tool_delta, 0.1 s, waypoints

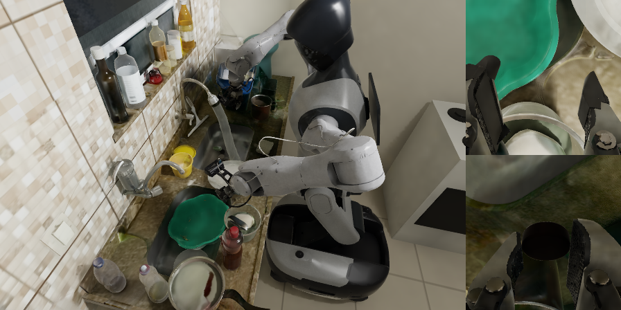R 19 860 1234, -2 100 3, -68 -4 74, 31. L -20 850 645, -33 84 43, 71 -7 70, 49. Camera 1129, 1 71 71, 100 -1 0

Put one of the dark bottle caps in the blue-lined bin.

R498512473500500498469 L510508512502498499501
